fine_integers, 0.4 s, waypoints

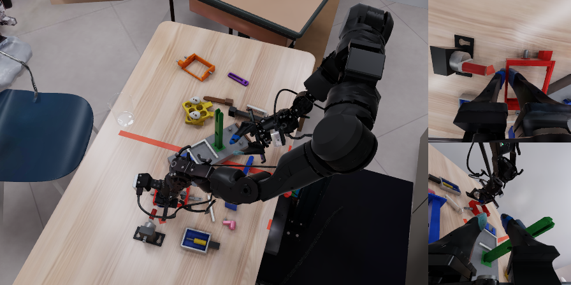R 237 13 125, 61 78 14, 45 -48 75, 27. L 393 199 36, 33 11 -94, 20 -98 -4, 4. Camera 99 646 1151, 16 -52 -84, -95 -30 0
23718,1341,12539,-12895,-15783,-23374,2687,39253,19899,3558,-30059,-2911,-5217,408

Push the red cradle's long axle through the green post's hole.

23442,1312,12349,-12961,-15886,-23193,2628,36546,16732,5547,-34136,-7142,-3665,0
